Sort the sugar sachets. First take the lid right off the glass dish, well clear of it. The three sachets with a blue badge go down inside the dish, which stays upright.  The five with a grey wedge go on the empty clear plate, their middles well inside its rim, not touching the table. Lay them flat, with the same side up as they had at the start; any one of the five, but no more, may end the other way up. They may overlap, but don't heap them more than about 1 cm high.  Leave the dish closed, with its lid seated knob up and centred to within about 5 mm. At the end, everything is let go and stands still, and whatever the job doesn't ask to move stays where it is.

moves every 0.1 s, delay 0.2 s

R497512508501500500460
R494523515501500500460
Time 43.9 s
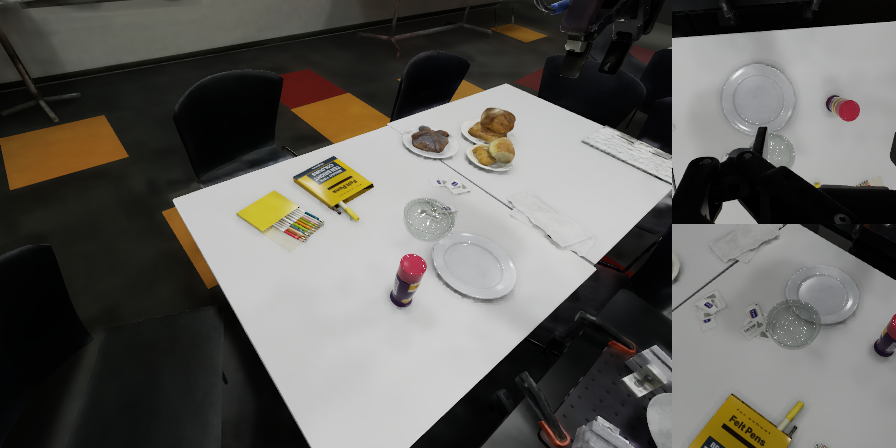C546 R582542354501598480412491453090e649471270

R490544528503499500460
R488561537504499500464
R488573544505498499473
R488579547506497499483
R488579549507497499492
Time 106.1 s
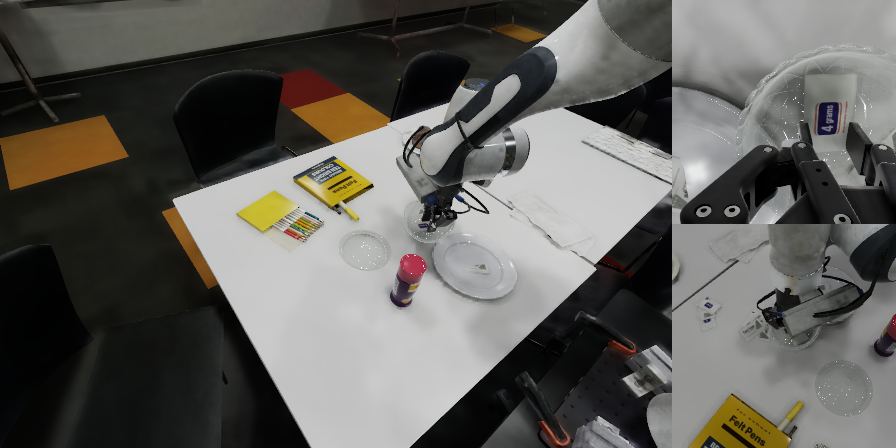C546 R569650394500600500479500598033e598501320

R501499500500500500512
R501499499500500500505
R500499499
hold
hold
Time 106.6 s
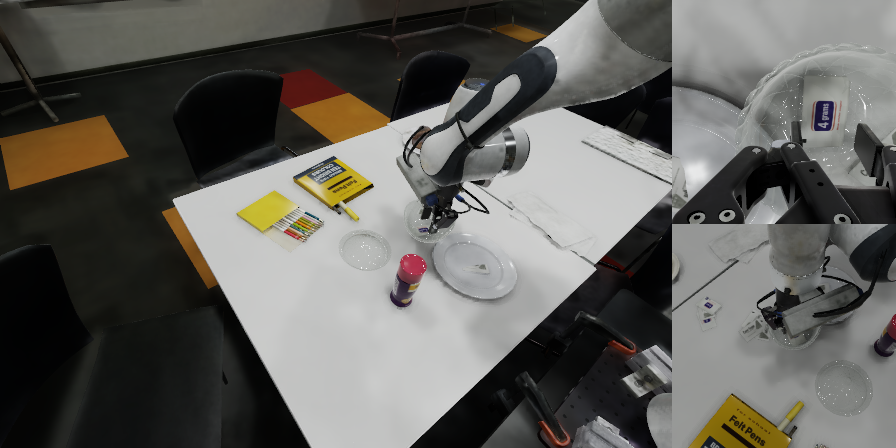C546 R569650394500600500479500598045e598500320

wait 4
R500484499
R500469499
R501446502499485500500
R504429503499470500500
R509428511499456499500
R513434519499449499500
R517451529498445498500
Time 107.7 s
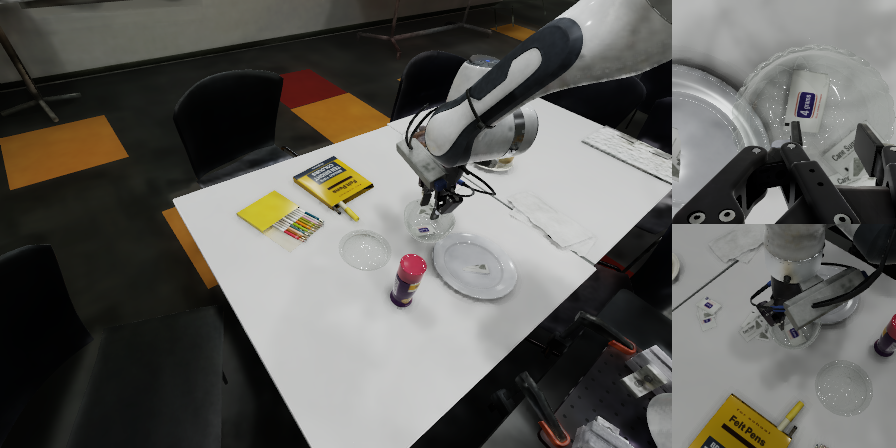C546 R567638397499600501462498593045e602495317

R517467537499444498500
R515484543499443497500
R513496546499443497500
R509517542499442496500
R507535538499442496500
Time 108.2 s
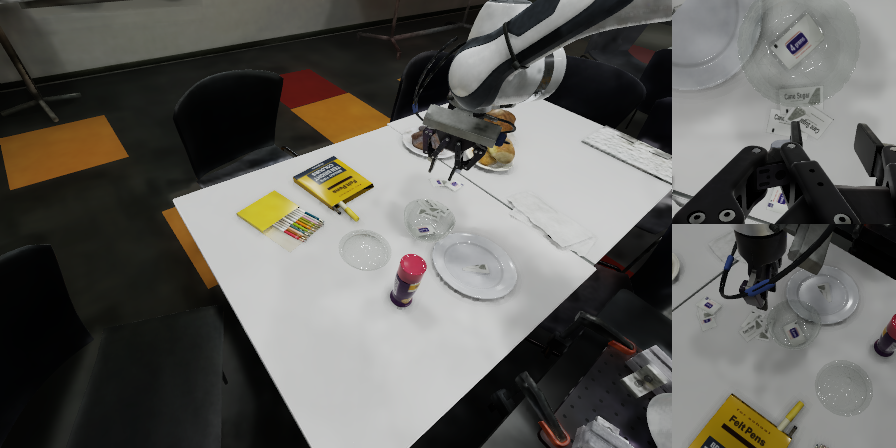C546 R572619411497600501408497539045e612491319

R504554526499444496500
R502566516500446496500
R500562511500457497500
R500554508501467498500
R500534508501480498500
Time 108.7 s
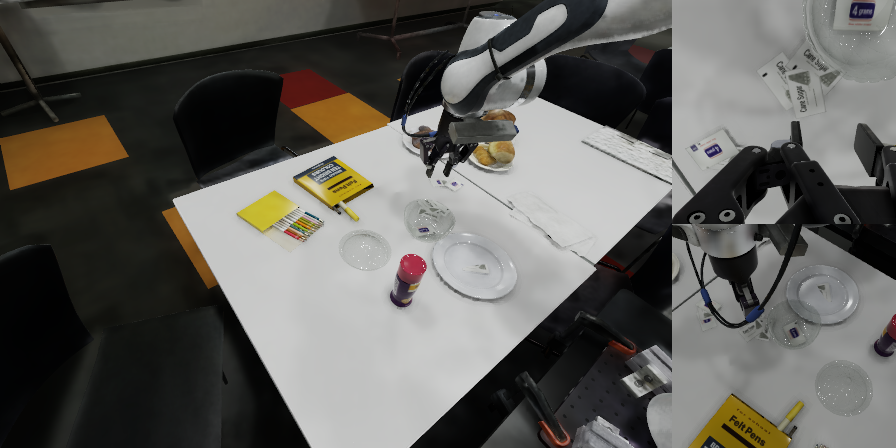C546 R573634419498600499404498471045e612499329

R501518508501489498500
R501507507501495498500
R501503506501497498500
R502503505
R503505503
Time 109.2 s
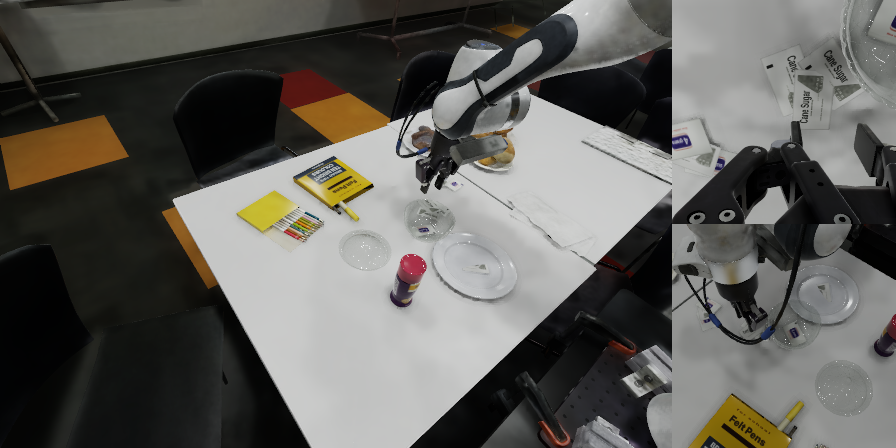C546 R573642420498600499410498456045e611505334

R503505502
R502505501
R501503501
hold
hold
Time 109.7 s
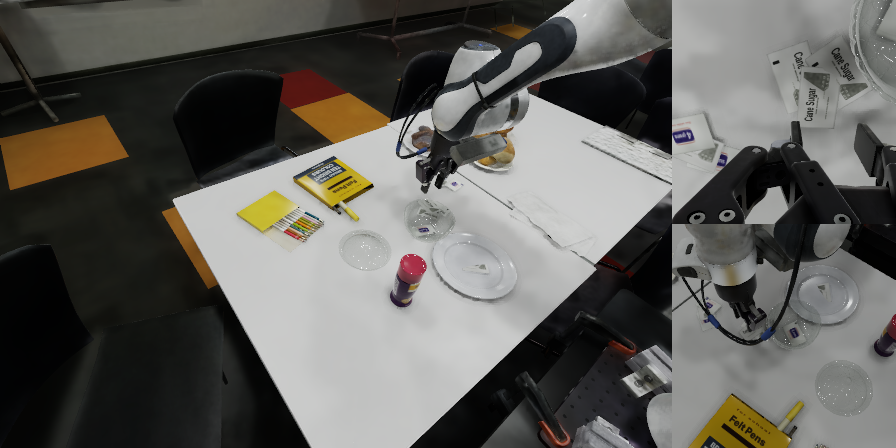C546 R574643421500600500411500454045e611506335

hold
hold
hold
hold
hold
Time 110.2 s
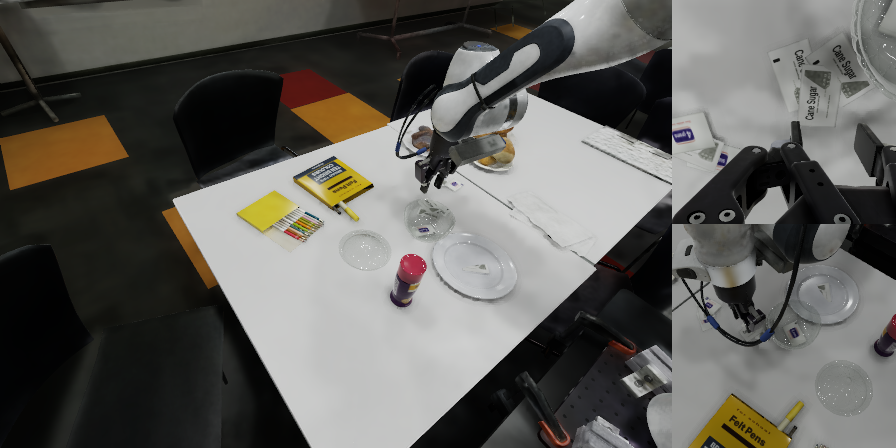C546 R573643421500600500411500455045e611506335

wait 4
R499506502
R498514504500502500500
R497520507
R496524509
R496522509501502500500
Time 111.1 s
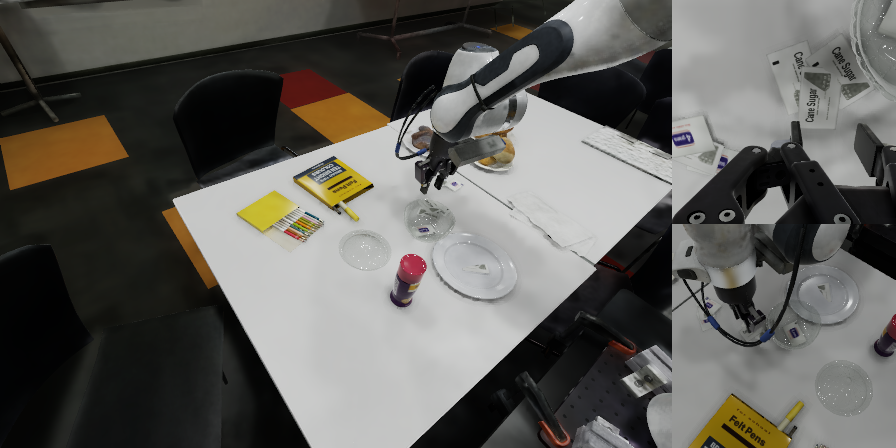C546 R573644421500600499410500456045e611507335

R496520508
R497517507
R497515507
R497514506
R497513506
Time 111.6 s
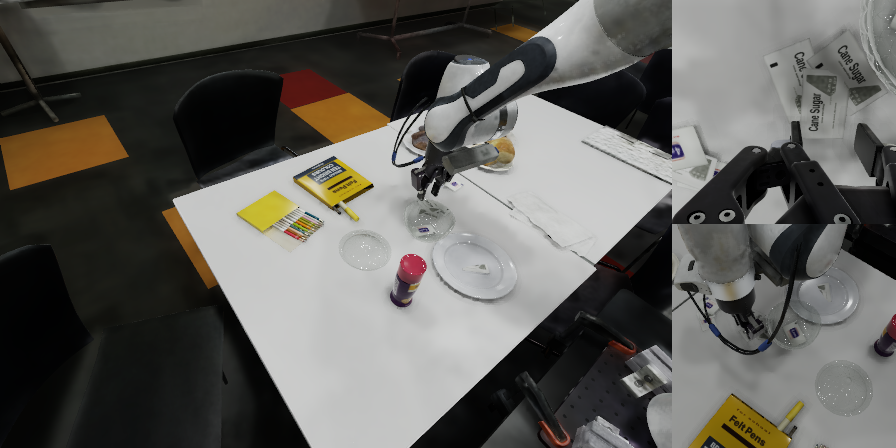C546 R573651421501600498410500457045e609512338

R497513506
R497512506
R497510506
R497508505
R497506505
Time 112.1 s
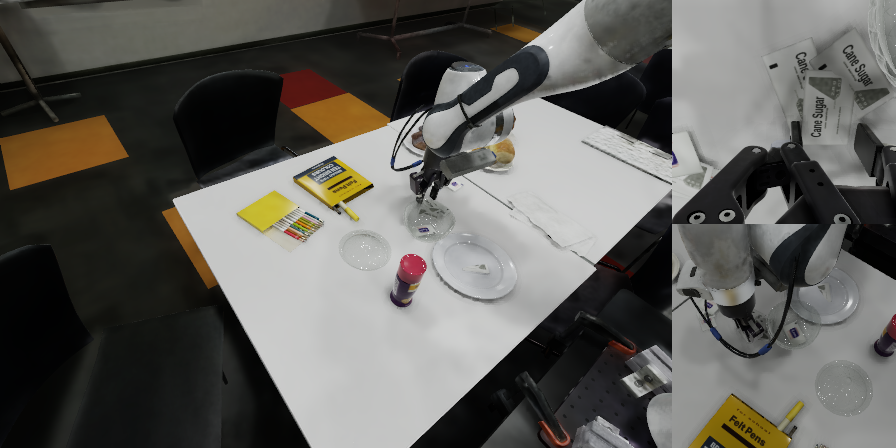C546 R573654422502600498410501457045e609514339

R497505505
R497504505
R497504505
R498504503
R498503502
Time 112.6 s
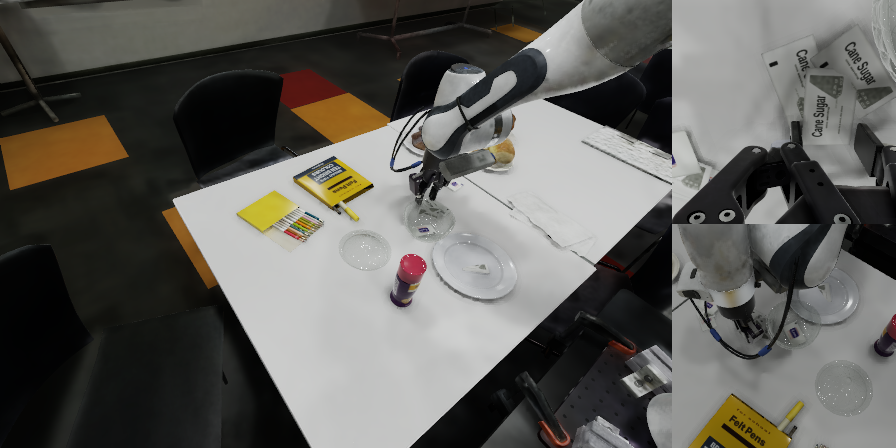C546 R573654422501600499410501457045e608515339

R498502501
hold
hold
hold
hold
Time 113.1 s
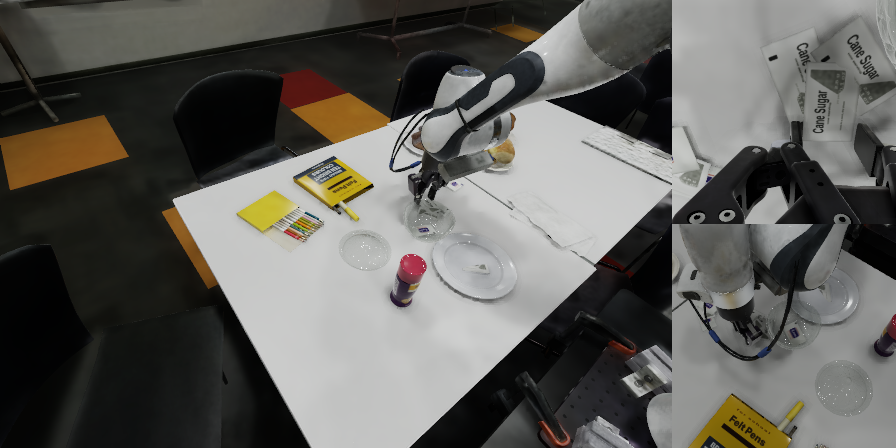C546 R572655423501600500410501457045e608515340

hold
hold
R501500499499499500460
R501500499499499500460
R501500498499499500460
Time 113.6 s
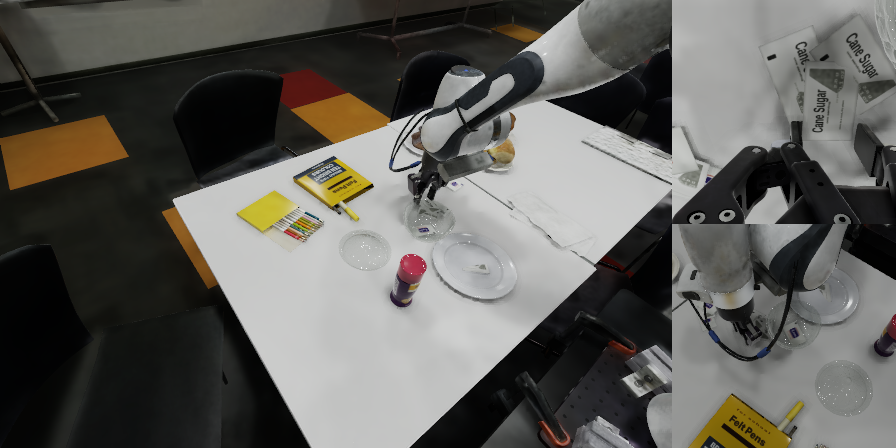C546 R572655423500600500409500458043e608515340

R503501498499499500468
R503501498499499500468
R504501498499499500468
R503501498
R503501498
R503501498
R504501498
R504491498
R504481498
R504458498499498499490
R503435498499496499490
R506414486499488499490
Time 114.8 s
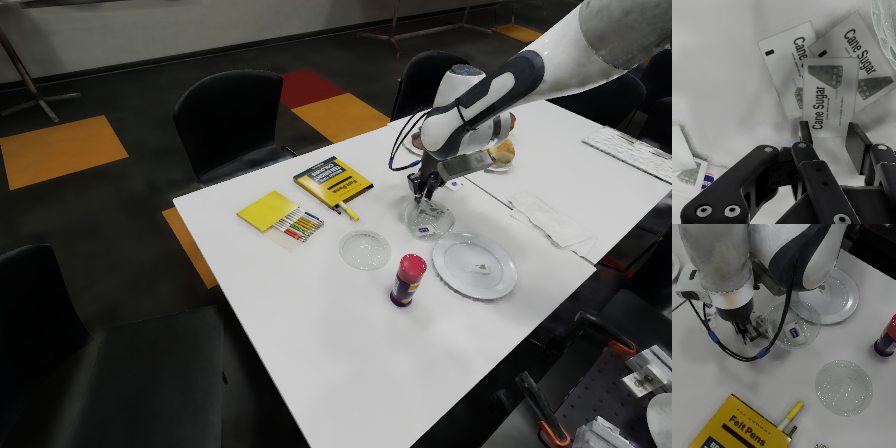C546 R572654424499600500409500458032e609514339

R512402474500481499490
R522413446500473498490
R531429422500468498490
R536446404500464498490
R540456396500462498490
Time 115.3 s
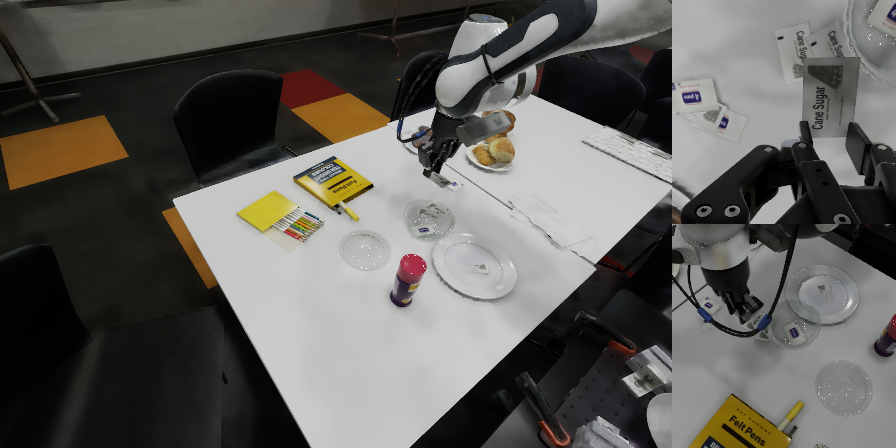C546 R572627418499600500421499439032e615497328

R540471396501462499490
R540482399502462500490
R533517423503465500490
R526546448504468500490
R517565473504476500490
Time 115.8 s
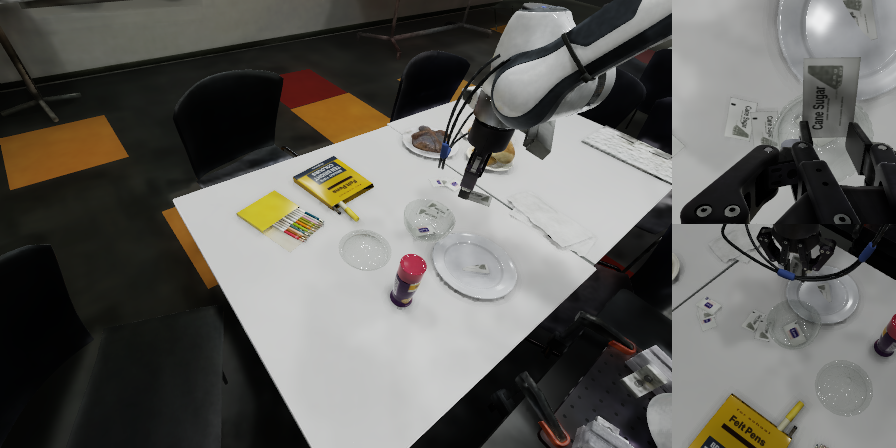C546 R583620385499600497456497410032e624482312

R510573489503483500490
R505566499502490500490
R501556504501494500490
R499538507501496500490
R498524510502497500490
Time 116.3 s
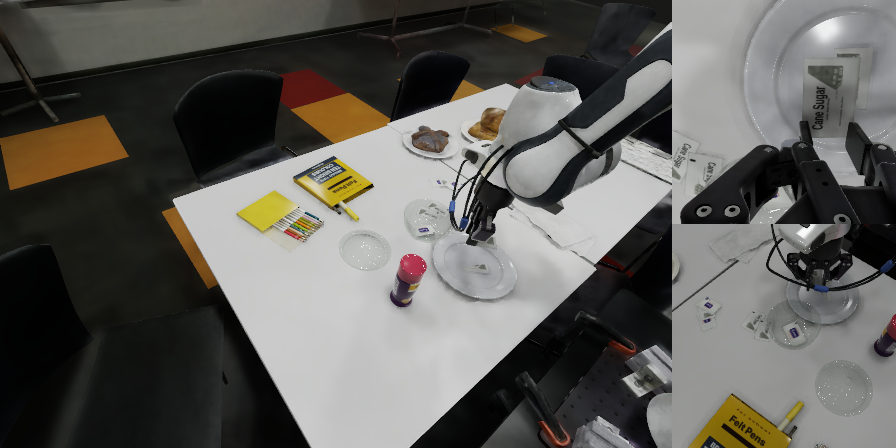C546 R587645375500600498475498403032e621486318

R498511511502497500490
R498504510503497500490
R499499509503498500490
R500497508502498500490
R501496507
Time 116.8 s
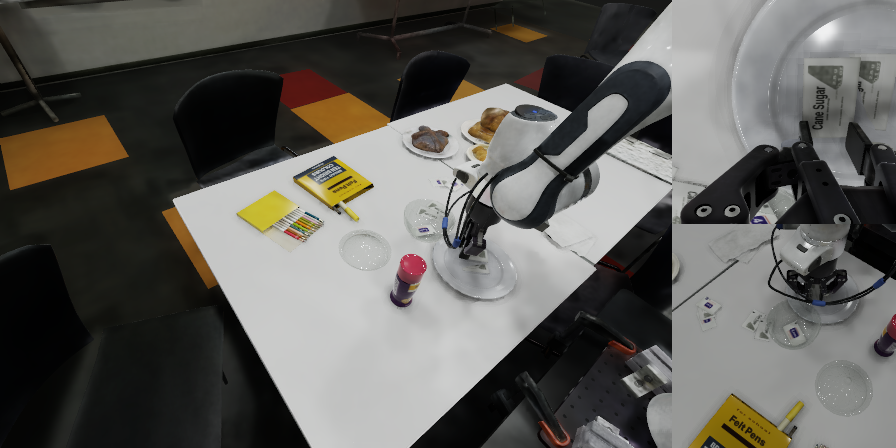C546 R587653376500600498476498403032e618492324

R501496507
R501496507
R501497505
R501498504
R502498502
